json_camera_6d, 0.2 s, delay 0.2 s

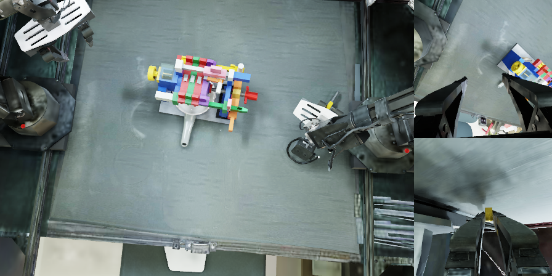R 327 -79 1045, 34 -33 88, -83 -54 12, 9. L -280 -189 832, 11 19 98, 85 -53 1, 50. Camera 1031, 0 -23 -97
{"right": {"position": [0.327, -0.079, 1.045], "rotation": [-0.432, 0.776, 0.460, -0.834, -0.538, 0.124], "gripper": 0.009}, "left": {"position": [-0.280, -0.189, 0.832], "rotation": [-0.518, -0.827, 0.217, 0.848, -0.530, 0.006], "gripper": 0.050}}

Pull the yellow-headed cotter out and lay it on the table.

{"right": {"position": [0.327, -0.078, 1.052], "rotation": [-0.431, 0.777, 0.459, -0.833, -0.538, 0.127], "gripper": 0.000}, "left": {"position": [-0.280, -0.189, 0.832], "rotation": [-0.517, -0.828, 0.217, 0.849, -0.528, 0.006], "gripper": 0.050}}
